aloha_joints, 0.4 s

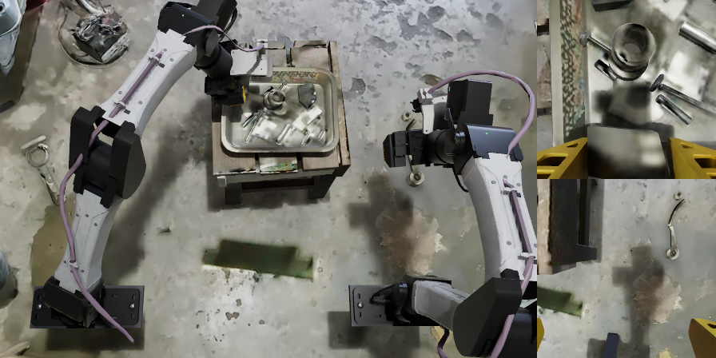R joints -5 78 59 -53 -4 -11, 293 -325 130, 32 4 -95, 12 -99 -1, 92. L joints -27 141 131 -68 24 62, 440 17 84, 0 -44 -90, -100 2 -1, 46. Camera 1 5 976, 26 -5 -96, 0 -100 5
[-0.464, 2.462, 2.285, -1.183, 0.421, 1.086, 0.48, -0.088, 1.367, 1.036, -0.924, -0.065, -0.195, 0.98]

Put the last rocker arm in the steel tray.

[-0.466, 2.464, 2.274, -1.185, 0.437, 1.110, 0.00, -0.088, 1.367, 1.036, -0.924, -0.065, -0.195, 0.99]
